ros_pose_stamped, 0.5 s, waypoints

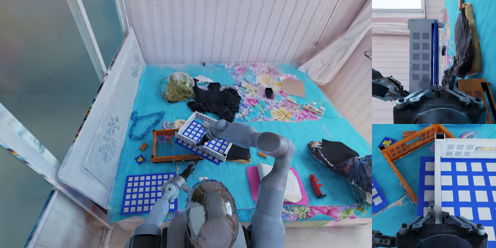R 626 -24 198, 26 40 -88, 84 -55 0, 12. L 538 -33 155, 77 -63 0, 0 1 -100, 2. Camera -120 66 1236, 67 -1 -74, -2 -100 0
right_pose: {position: {x: 0.6259, y: -0.0243, z: 0.1982}, orientation: {x: -0.853, y: -0.461, z: -0.213, w: 0.117}}
right_gripper: {position: 0.0120}
left_pose: {position: {x: 0.5382, y: -0.0329, z: 0.1546}, orientation: {x: -0.302, y: 0.641, z: -0.637, w: 0.303}}
left_gripper: {position: 0.0025}

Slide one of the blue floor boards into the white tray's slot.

right_pose: {position: {x: 0.6261, y: -0.0243, z: 0.1982}, orientation: {x: -0.853, y: -0.462, z: -0.213, w: 0.116}}
right_gripper: {position: 0.0000}
left_pose: {position: {x: 0.5628, y: -0.0545, z: 0.1542}, orientation: {x: -0.302, y: 0.641, z: -0.637, w: 0.304}}
left_gripper: {position: 0.0018}
